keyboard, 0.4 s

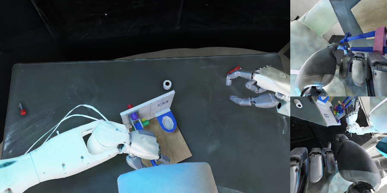R 248 697 265, -78 63 -2, 20 21 -96, 31, tips -43 -76 199, -39 -113 197, -20 -77 98, -1 -80 91, 17 -86 81. L 38 876 59, 26 86 -44, 88 -3 47, 12, tips -41 87 192, -42 108 192, -20 75 101, 1 78 94, 18 84 83. Camera 1037, 0 94 33, 100 0 0

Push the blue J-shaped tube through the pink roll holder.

R> z2 L> w3 q1 x12
